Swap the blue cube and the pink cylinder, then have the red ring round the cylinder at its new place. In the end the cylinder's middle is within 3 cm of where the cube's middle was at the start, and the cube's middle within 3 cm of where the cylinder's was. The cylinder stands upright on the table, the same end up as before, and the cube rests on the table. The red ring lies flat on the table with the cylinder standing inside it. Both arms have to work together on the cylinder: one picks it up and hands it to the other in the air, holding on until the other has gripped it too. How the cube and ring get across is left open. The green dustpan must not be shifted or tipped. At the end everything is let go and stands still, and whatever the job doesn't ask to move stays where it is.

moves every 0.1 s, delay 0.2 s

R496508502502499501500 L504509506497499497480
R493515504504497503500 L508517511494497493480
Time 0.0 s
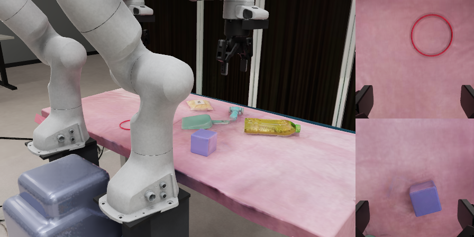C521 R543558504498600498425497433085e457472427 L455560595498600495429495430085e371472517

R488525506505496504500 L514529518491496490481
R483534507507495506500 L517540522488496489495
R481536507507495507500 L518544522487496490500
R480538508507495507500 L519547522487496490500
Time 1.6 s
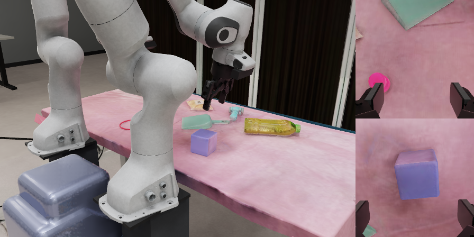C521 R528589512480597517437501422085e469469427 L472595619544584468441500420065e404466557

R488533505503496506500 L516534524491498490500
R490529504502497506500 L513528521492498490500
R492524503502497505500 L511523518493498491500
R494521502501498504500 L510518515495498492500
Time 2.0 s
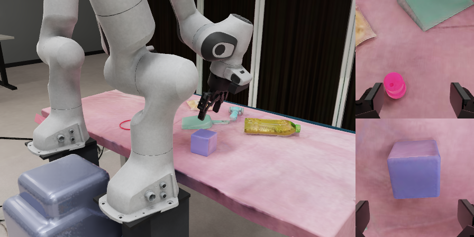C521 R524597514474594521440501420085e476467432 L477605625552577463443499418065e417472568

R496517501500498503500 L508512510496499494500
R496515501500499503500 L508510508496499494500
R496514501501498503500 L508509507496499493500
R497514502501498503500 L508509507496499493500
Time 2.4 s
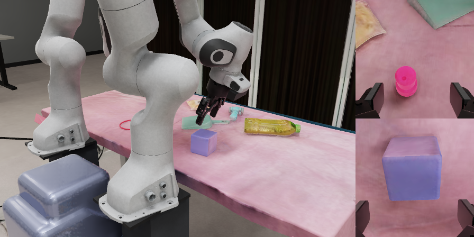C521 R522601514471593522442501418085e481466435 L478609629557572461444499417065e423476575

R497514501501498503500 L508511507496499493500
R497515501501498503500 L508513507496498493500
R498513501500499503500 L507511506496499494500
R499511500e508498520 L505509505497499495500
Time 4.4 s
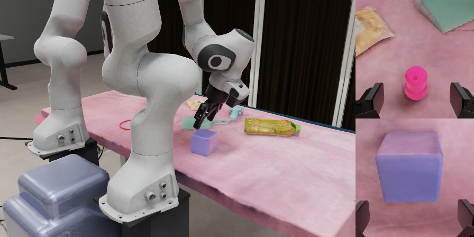C521 R520605515466591523444500417085e484465440 L481612631563566459446500416065e425480580

R502504500 L502504502
R502504500 L501502502
R502504500 L501501501
R502504500
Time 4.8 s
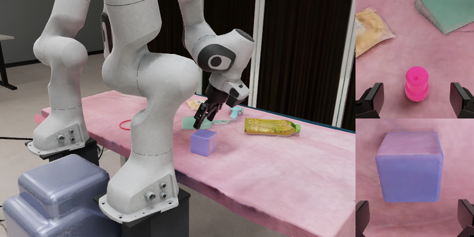C521 R520605515466591523444500417085e484465440 L481613631564565459446500416065e425481581

R502504499 L501498500
R502503499 L501498500
R502502500 L501498500
L501498500
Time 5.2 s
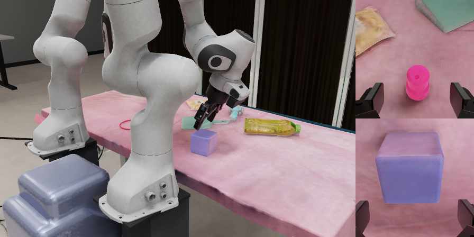C521 R520606515466591523444500417085e485465442 L481613632564564459446500416065e426482582

hold
hold
hold
hold
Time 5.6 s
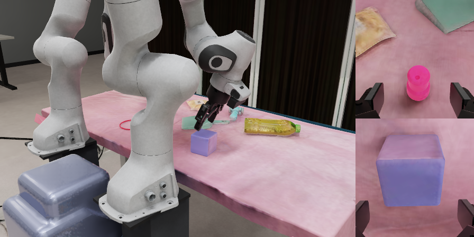C521 R521606515466591522444499417085e485465443 L481613632564564459446500416065e426482582

R500507500 L504506497
R501515500 L507514494
R501521499 L509521492
R501525499 L508526491
R500523499 L506526493
R501520500 L505524496
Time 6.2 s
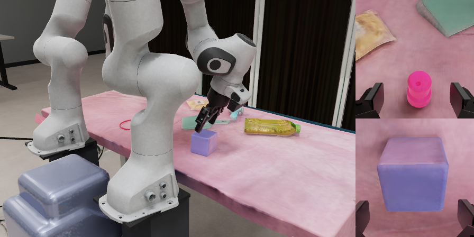C521 R521609515466591524443501418085e487465446 L484615630566563458446500416065e427483582

R502515501 L504519499
R502510502 L503514501
R502507502 L503512502502499502500
R502507502 L502512501502499502500
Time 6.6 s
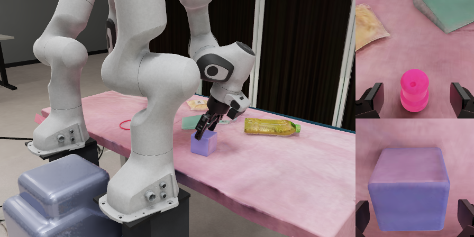C521 R521615515466591523444500417085e491465454 L486621628566562457446500416065e430485584

R501507502500499500500 L502513500502500502500
R501508502 L503514500502500502500
R501506502 L502512501502500503500
R501504501 L501510502502500503500
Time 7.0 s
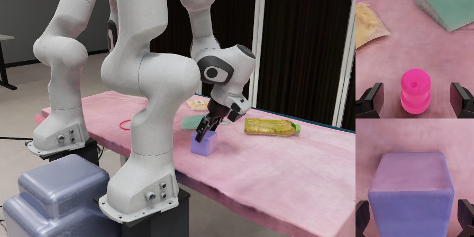C521 R522617515466591523444500417085e492465457 L487622627566562458446499416065e431486585

R501502501 L500508502502500502500
L499506503502500502500
L499506502502500502500
L499505502502500502500
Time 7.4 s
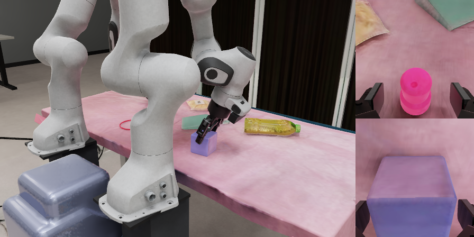C521 R522618515466591522445499417085e493466459 L487624627566562457446499416065e431487586

L499505502502500502500
L499505502502500502500
L499505502502500502500
L499505502502500502500
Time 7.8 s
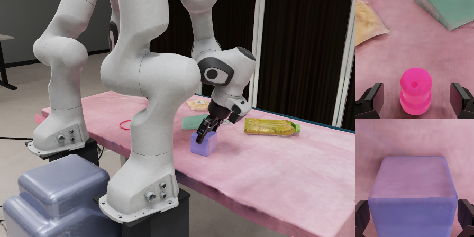C521 R522618515466591522445499417085e493466459 L487624627566562458446499416065e431487586

L499505502
L499504501
L500503500
L500502500
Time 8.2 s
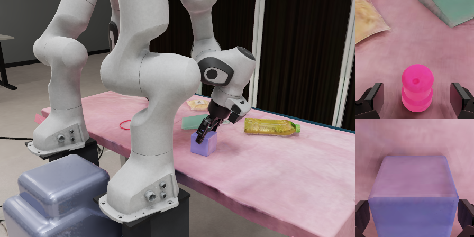C521 R522618515466591522445499417085e493466459 L487624627565563458446500416065e432487586

hold
hold
hold
hold
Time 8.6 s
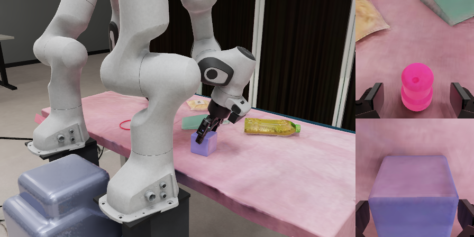C521 R522618515466591522445499417085e493466459 L487625627565564459446500416065e432488586

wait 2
R500500500501500500460 L500500500500500500460
R500500500501500500460 L500500500500500500460
R500500500500500500460 L500500500500500500460
R500500500500500500460 L499500500500500500460
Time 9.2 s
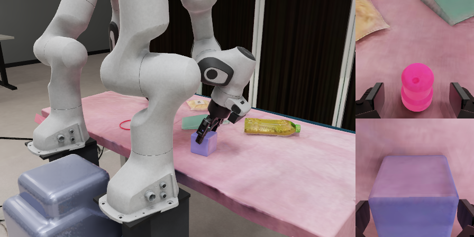C521 R522618515466591522445500417077e493466459 L487625627564564459446500416057e432488586

R499500499500500500460 L499500500500500500464
R499500499500500500460 L499500500500500500470
R499500499500500500460 L499500500500500500470
L499500500500500500470
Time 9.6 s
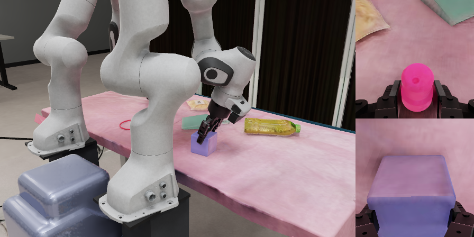C521 R522618515466591523444500417057e493466459 L487625627565564459446500416030e432488586

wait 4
R499488500 L499490499
R499476500 L499481499
R496457509 L495468490
R492439520501500500490 L492455480
R487439532 L488454469499499500490
R485447540503500500490 L484458460
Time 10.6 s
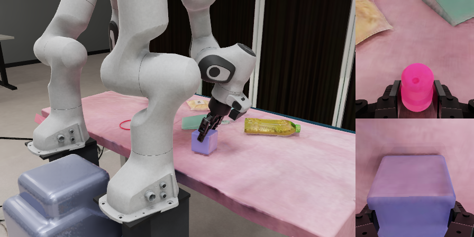C521 R522615516466592520445498416057e492465455 L487623628565564460446501416030e431486584

R484459540 L480466455
R484475540499498500490 L478475455498499503490
R485486543 L478480456498499503490
R484492546 L479483458499499503490
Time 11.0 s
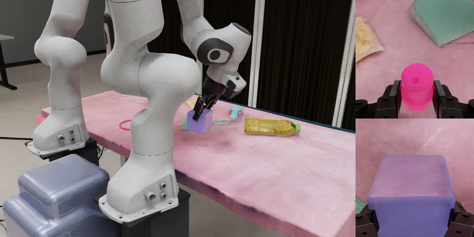C521 R518600528466591524445501416057e486464445 L485614622567563461448502415030e425479577

R489497535 L484486467
R490502536497500501490 L486487469
R491504539497500501490 L486487469
R489504546 L486488467
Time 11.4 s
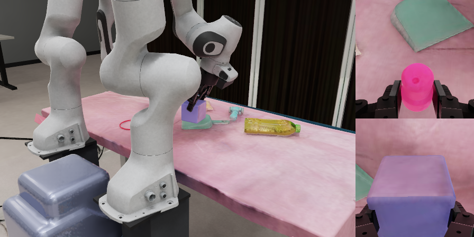C521 R513597539466591523448502415057e486464449 L481612613566564461449501414030e420474572

R492504538 L488489472
R491504541 L488489472500499500490
R491504543498501500490 L488489472
R490503548 L487490470
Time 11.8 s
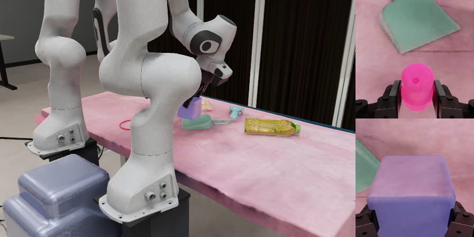C521 R510597549465591522449501414057e487465457 L478611607566564461449500414030e417472568

R492502539 L491490474
R491502541498500500490 L491490474
R491503544 L492490474500499499490
R489502549 L491490473
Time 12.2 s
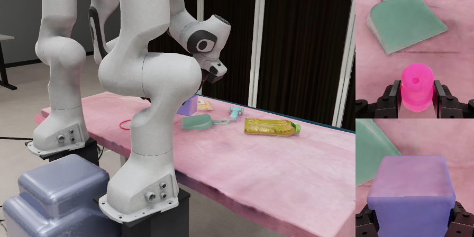C521 R507597560464591522449501414057e488466465 L475611602566565461449499414030e414470566

R491501540 L493491477
R490502542 L493491477501498500490
R489502544499501500490 L493491477
R488501549 L493491475
